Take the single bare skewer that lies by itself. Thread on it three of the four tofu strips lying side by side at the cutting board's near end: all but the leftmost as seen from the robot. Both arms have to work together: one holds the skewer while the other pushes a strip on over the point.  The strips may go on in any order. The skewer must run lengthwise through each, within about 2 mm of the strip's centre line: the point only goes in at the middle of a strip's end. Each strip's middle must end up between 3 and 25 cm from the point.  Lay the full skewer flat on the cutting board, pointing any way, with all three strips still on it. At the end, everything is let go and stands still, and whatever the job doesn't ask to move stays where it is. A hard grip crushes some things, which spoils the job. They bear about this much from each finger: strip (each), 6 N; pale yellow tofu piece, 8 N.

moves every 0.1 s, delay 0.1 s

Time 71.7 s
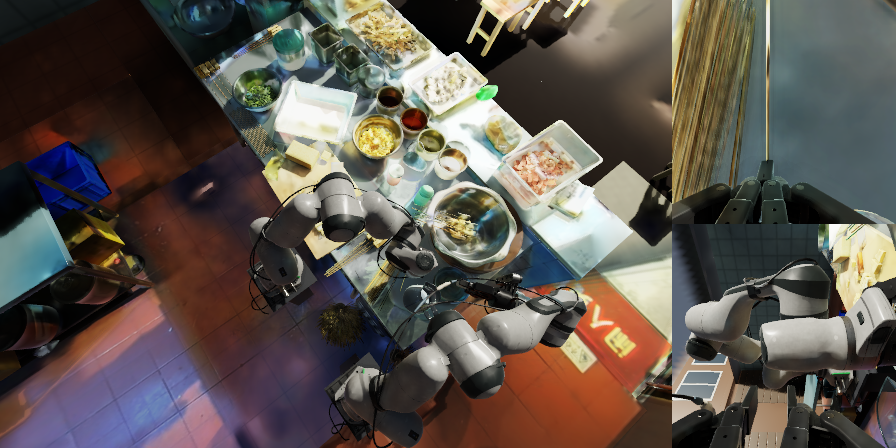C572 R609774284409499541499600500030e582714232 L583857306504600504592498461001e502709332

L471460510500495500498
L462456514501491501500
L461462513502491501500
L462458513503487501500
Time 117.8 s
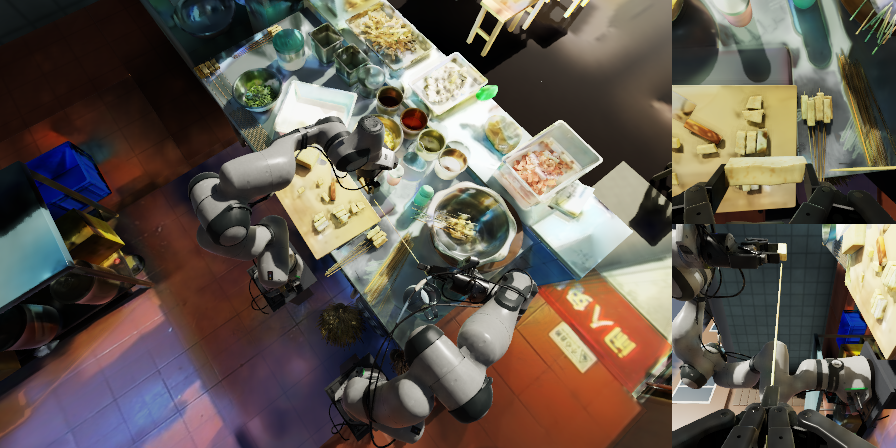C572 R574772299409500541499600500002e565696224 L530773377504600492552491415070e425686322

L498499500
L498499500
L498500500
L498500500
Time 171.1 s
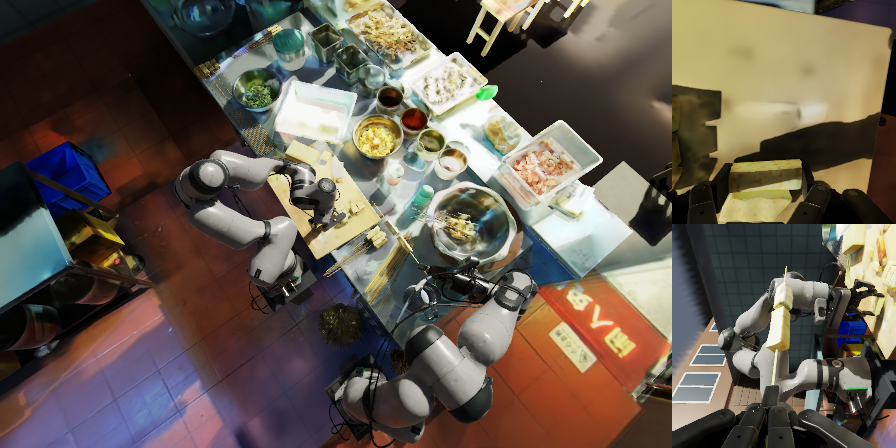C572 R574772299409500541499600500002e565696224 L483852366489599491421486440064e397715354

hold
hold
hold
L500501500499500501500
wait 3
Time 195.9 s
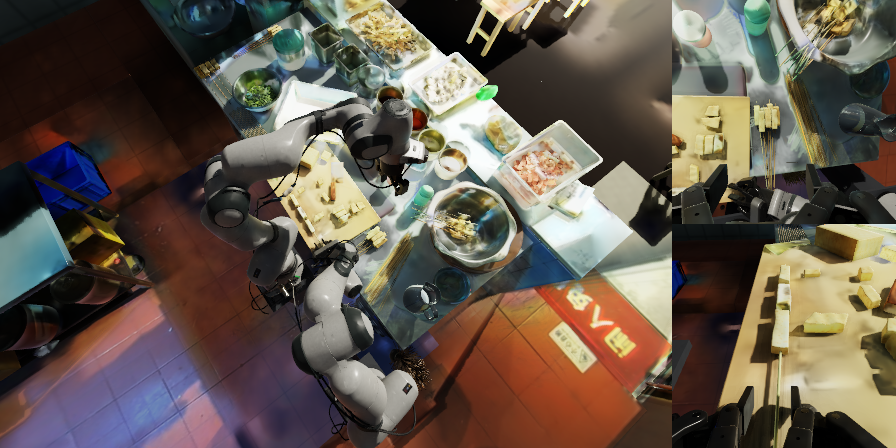C572 R481850342457558570585500552036e498712240 L550745362511598484554480418072e428688336

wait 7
R502483496
R504467493
R507451488
R509441484e520459462
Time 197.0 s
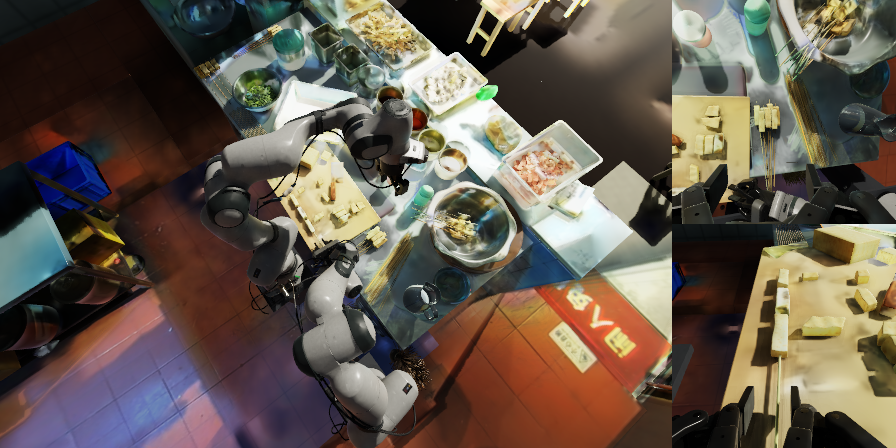C572 R481847342458558570586501551036e500710238 L550745362511598484554480418072e428688336

R511437481e523457457
R511439477
R508442473
R507443472
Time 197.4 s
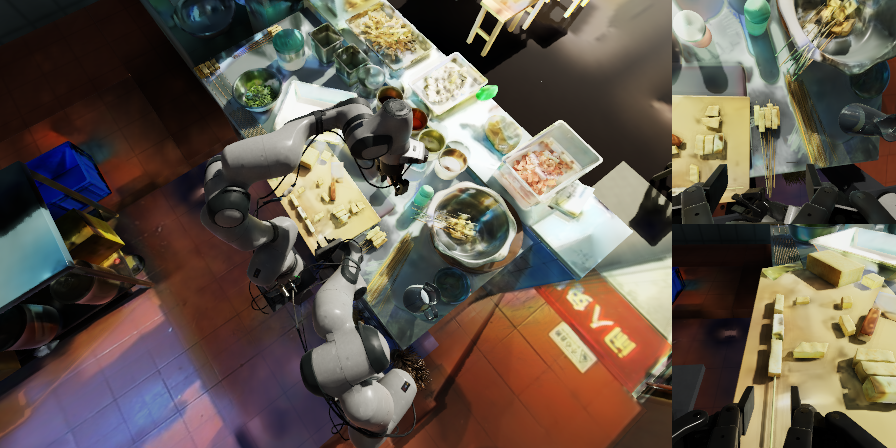C572 R485830339459557571586498551036e507699228 L550745362511598484554480418072e428688336

R505459479
R502474485
R500488491
R498498494
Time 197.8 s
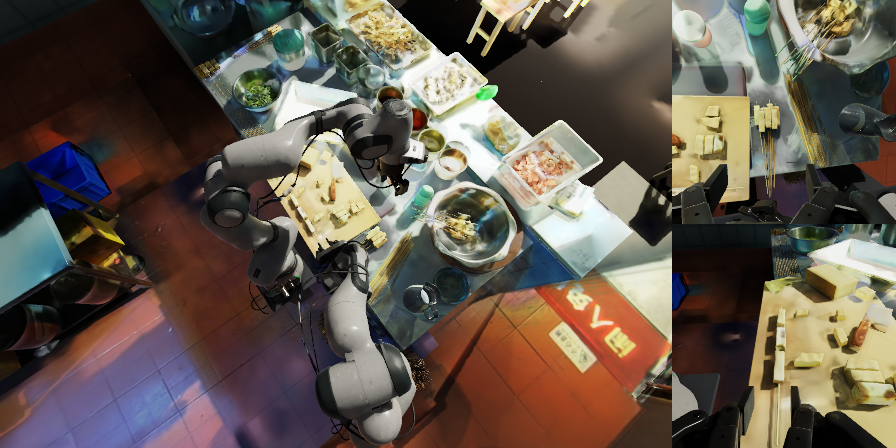C572 R487818334458557571586500551036e516691219 L550745362511598484554480418072e428688336

R498502497
R497502499
R498501500
hold
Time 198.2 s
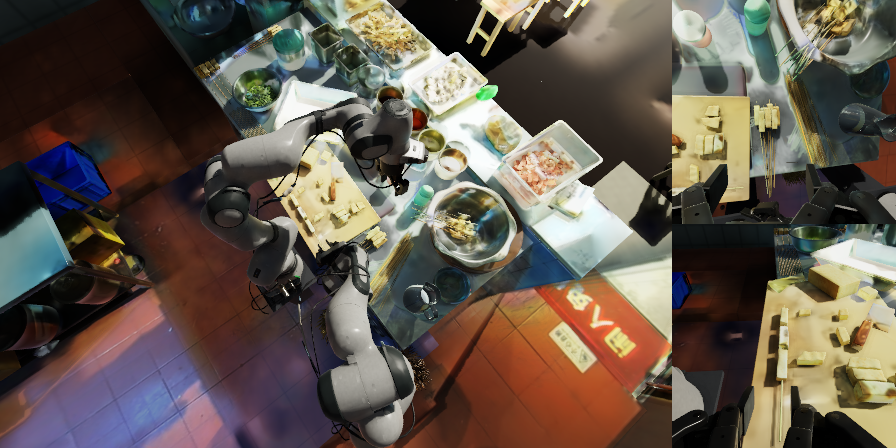C572 R487817332457557570585500552036e516690218 L550745362511598484554480418072e428688336

R500501502
R500501502
R500502502
R500502502
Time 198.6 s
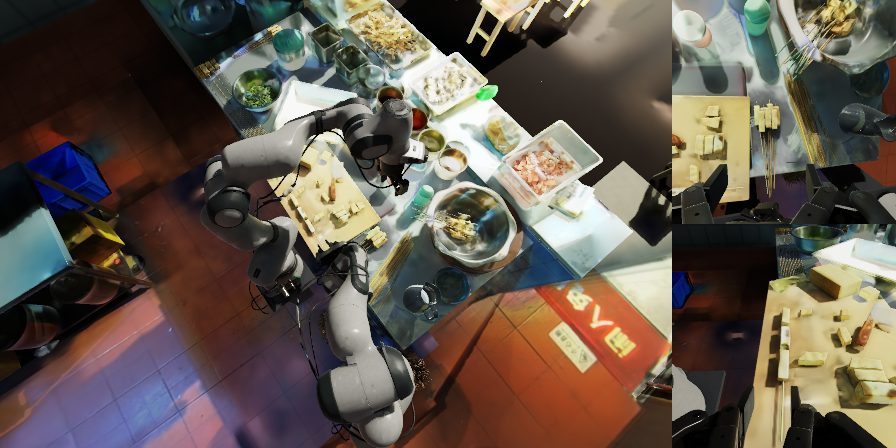C572 R486817332457558570585500552036e516690218 L550745362511598484554480418072e428688336

R500502502
R500501502
R500501502
R499500502
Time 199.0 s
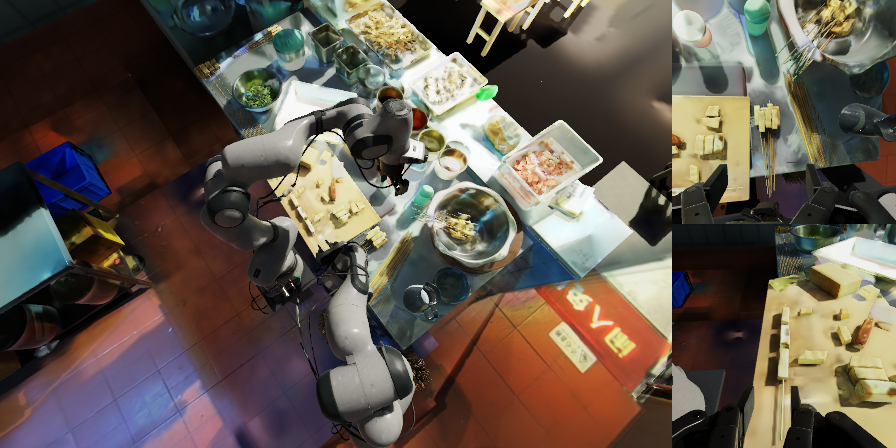C572 R487818332457558569585500552036e516690218 L549745362511598484554480418072e428688336

R499499502
R499499502
hold
hold
hold
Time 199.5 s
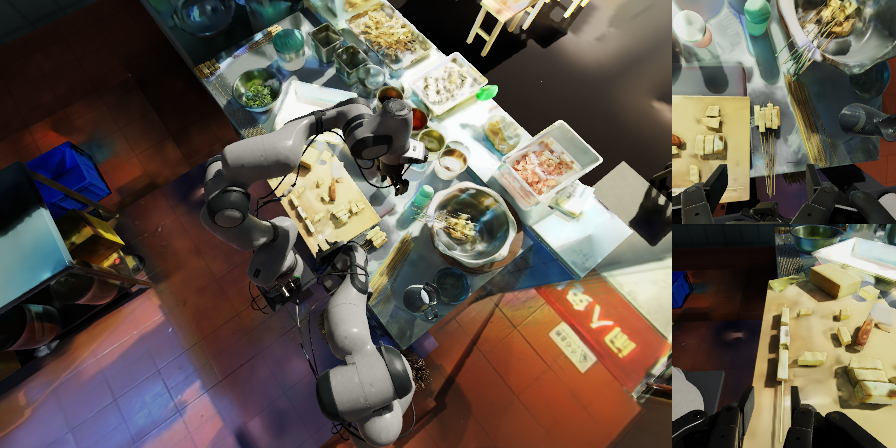C572 R486817332457558570585500552036e516691218 L550745362511598484554480418072e428688336

hold
hold
hold
hold
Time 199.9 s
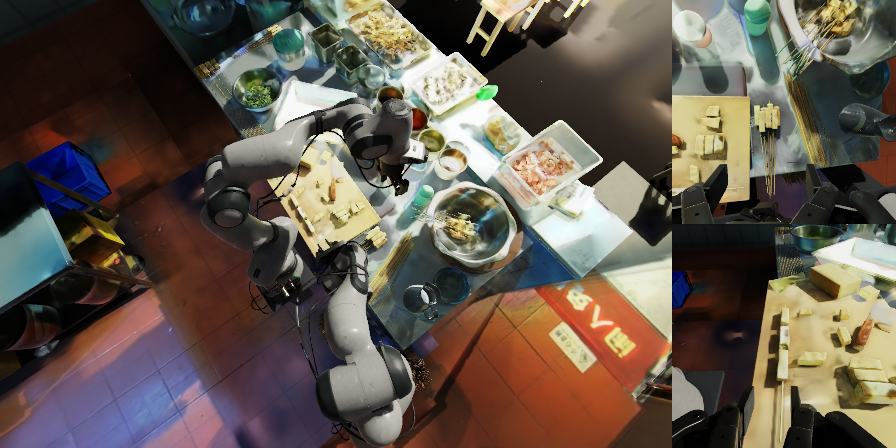C572 R486818332457558570585500552036e516691218 L550745362511598484554480418072e428688336

hold
hold
hold
hold
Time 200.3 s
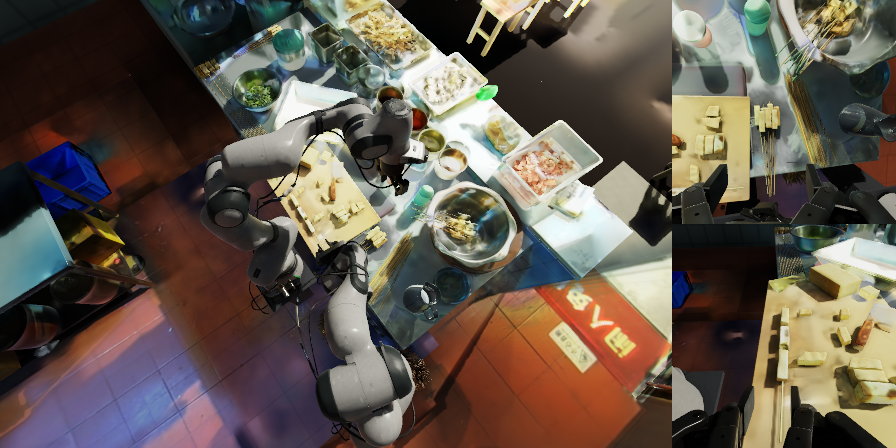C572 R486818332457558570585500552036e516691218 L550745362511598484554480418072e428688336

hold
hold
hold
